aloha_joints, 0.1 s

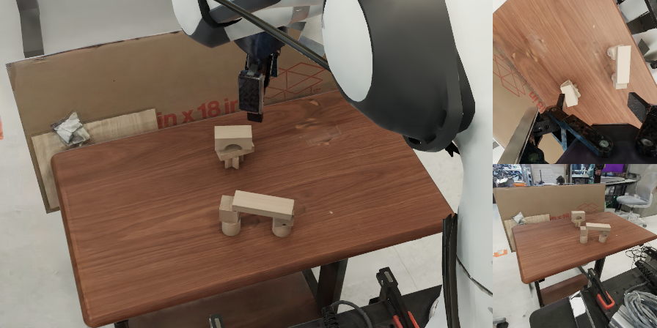R joints 7 10 -4 -122 -4 133 -53, 573 18 209, 3 -5 -100, -86 50 -5, 88. Camera -173 254 944, 64 -18 -75, -26 -96 1
[0.114, 0.172, -0.066, -2.122, -0.077, 2.330, -0.929, 1.00]

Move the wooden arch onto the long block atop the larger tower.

[0.098, 0.316, -0.045, -1.974, -0.028, 2.323, -1.083, 1.00]
